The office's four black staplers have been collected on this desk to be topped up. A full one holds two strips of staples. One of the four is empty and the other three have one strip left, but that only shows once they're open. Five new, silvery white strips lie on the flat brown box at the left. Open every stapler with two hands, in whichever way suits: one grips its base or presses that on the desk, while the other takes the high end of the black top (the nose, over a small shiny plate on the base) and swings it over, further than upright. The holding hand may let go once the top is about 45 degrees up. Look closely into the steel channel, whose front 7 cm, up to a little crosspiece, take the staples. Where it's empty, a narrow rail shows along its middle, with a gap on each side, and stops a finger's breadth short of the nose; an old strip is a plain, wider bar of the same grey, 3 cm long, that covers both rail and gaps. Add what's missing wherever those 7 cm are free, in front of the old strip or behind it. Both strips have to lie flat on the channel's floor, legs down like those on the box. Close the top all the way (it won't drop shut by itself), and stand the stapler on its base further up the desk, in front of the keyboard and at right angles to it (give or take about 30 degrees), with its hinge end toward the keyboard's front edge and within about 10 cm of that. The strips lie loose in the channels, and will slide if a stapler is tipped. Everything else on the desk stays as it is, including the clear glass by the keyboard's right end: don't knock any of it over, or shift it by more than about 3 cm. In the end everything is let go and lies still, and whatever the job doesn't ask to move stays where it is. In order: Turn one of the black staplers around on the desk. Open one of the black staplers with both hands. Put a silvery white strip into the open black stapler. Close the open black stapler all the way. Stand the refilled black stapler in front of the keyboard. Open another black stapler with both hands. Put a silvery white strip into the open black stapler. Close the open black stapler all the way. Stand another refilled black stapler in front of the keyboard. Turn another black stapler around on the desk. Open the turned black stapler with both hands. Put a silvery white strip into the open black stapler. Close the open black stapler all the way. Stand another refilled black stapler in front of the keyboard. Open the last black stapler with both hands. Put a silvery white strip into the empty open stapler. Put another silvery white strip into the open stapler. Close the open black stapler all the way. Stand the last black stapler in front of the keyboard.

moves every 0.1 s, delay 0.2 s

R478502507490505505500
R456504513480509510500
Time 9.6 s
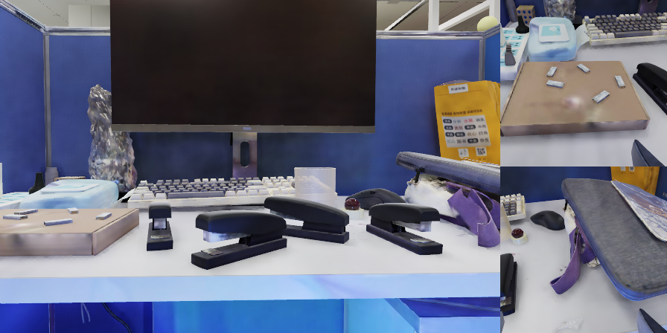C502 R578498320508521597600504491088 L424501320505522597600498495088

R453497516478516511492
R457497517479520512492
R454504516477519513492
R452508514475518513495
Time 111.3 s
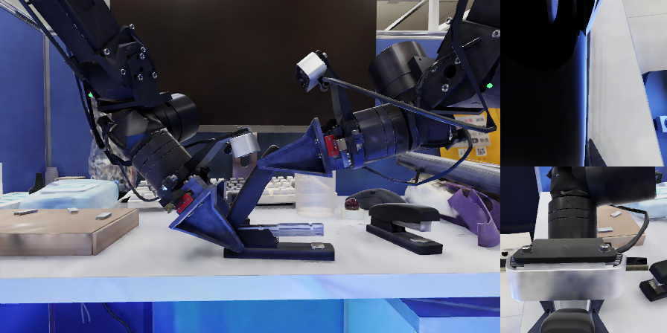C502 R501506342404527509509498600027 L497527345570572495490503401031

R499497501
R499498501
R500498501
hold
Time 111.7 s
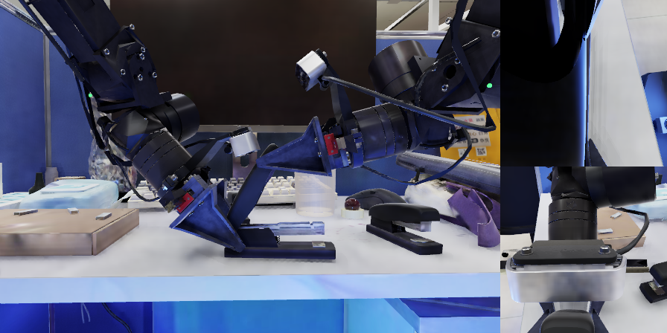C502 R501505342404526509509498600027 L497527345570571495490503401031

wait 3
R500499501500500500490 L499500501500500501516
L499500501500500501516
L498501501500499501511
L498503500
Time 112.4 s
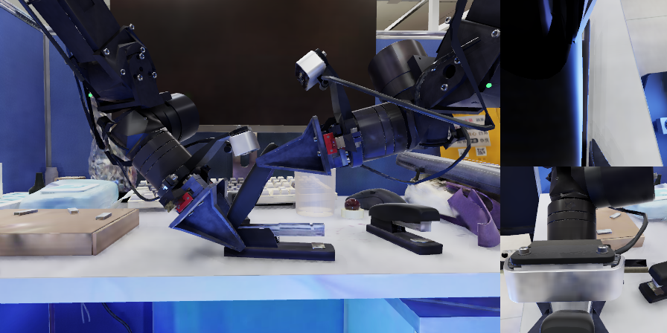C502 R501505342404526510510498600027 L498526345571570495489503401044

L498502500
L498502501
L498502501
R497499499500500496490 L490493501
R493498499499500491490 L482484501
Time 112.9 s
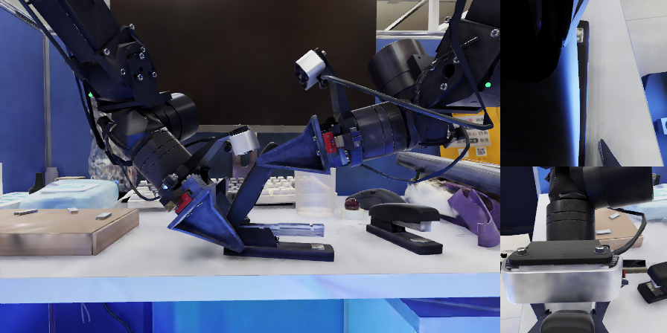C502 R501505342404526510510498600027 L497526345571571495490503401045

R488497501499500483490 L471471502
R485497502498501478490 L465463503
R485501501497501475490 L457465506503508505500
R486504500497501474490 L451472509506515510500
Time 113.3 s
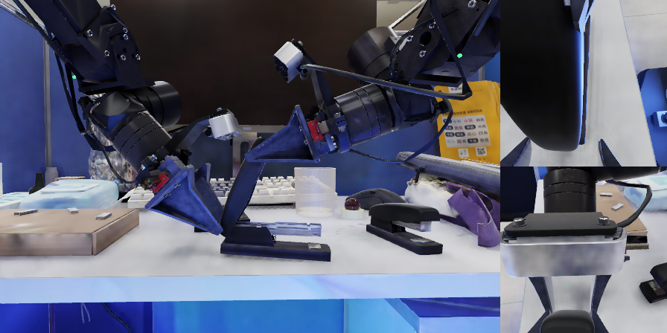C502 R497503343410543509509498600027 L487518346569572496492503400045

R487506500497501474490 L445485511508521516500
R488509499496502473490 L443495512509525520500
R488510499496502473490 L443498514509526522494
R488511500496502473490 L443498516509526521494
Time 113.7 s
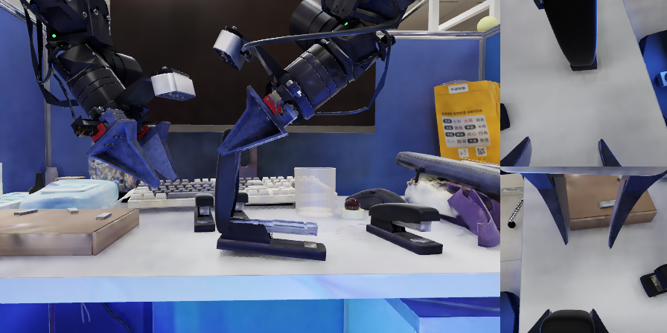C502 R490502344428569507508498600027 L468509354555583492470511405045

R490512500496502473490 L443501519509526521491
R491513499496502473490 L443504520509526521494
R496512499497502478490 L446507524509526521492
R500510498497502482490 L448510527509526521494
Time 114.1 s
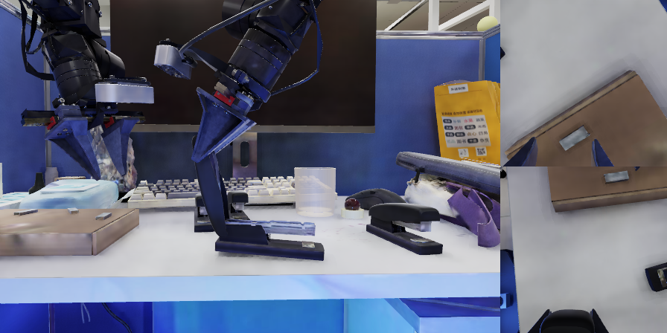C502 R484505345454589505508499600027 L448509363529595492440511421035

R502507499498502488490 L463514525506519515494
R504505499499502492490 L477515521503512510500
R505503500500502495524 L490510510501506505500
R504502500500501497524 L495504501500503502500
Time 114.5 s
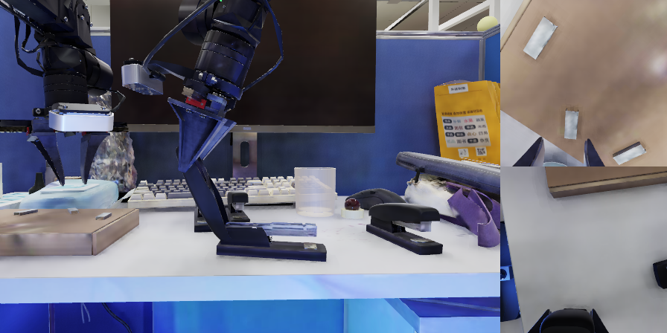C502 R482507344468595503509500600027 L433513374508600498422505438027

R504502500500501498515 L498500499
R504502499 L498498499
R504502499 L499497499
R503502500 L499497499
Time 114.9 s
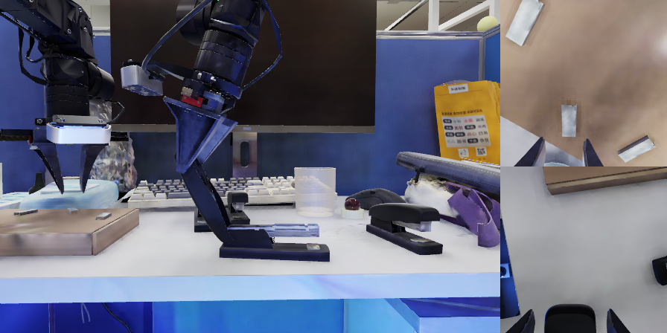C502 R482507344468595503509500600049 L433515375507600497420504440027

R502501500 L499498499
R512491498 L499498499
R523481497499500501500
R541471495499500503505
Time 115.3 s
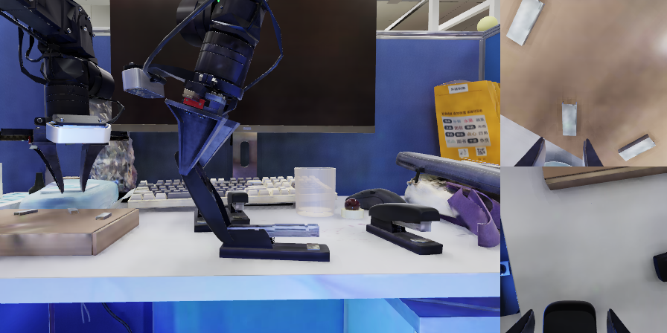C502 R484507343470595502510500600049 L433514375507600498420504440027

R553467494498499505505
R547475494498498504505
R535483494499497503500
R516494494499497502500
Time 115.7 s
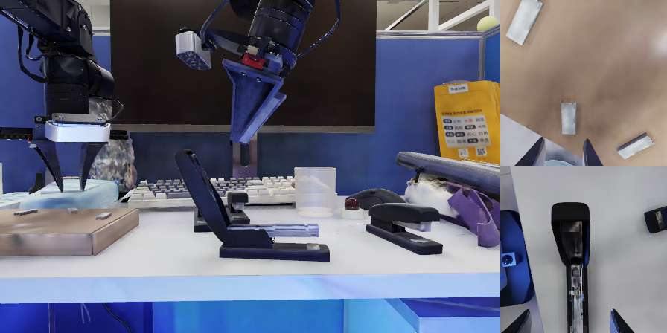C502 R503495343467594502512502599054 L433514375507600497420504440027

R503497496499498502500
R498499498
R498499499
R498499499
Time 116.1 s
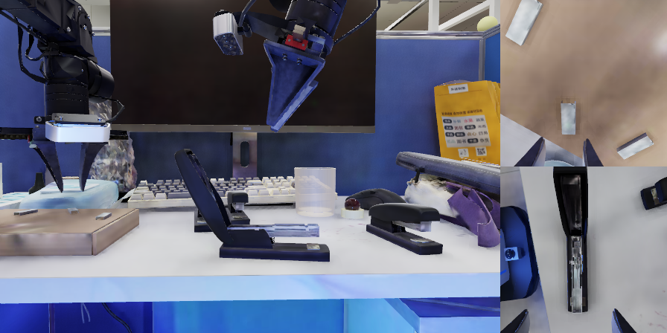C502 R507494342466594501511503599055 L433514374507600497420504440027

R498499499
hold
hold
hold
